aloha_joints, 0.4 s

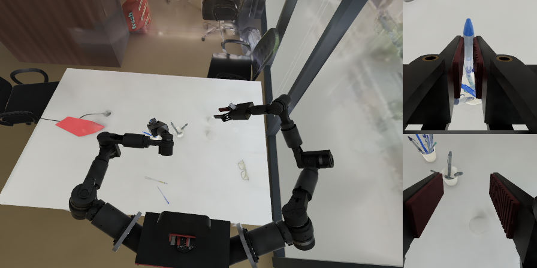R joints -37 47 85 -90 83 84 -17, 609 -88 362, 31 68 -67, 91 -43 -1, 47. L joints 16 67 -22 -93 -35 117 -111, 593 330 201, 57 48 -66, 58 -81 -9, 9. Camera -91 -42 1367, 48 3 -88, 10 -99 2
[0.277, 1.163, -0.384, -1.629, -0.608, 2.046, -1.944, 0.10, -0.654, 0.824, 1.487, -1.572, 1.445, 1.468, -0.293, 0.55]

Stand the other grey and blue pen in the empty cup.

[0.299, 1.170, -0.369, -1.619, -0.595, 2.026, -1.959, 0.05, -0.643, 0.825, 1.484, -1.557, 1.445, 1.475, -0.299, 0.57]
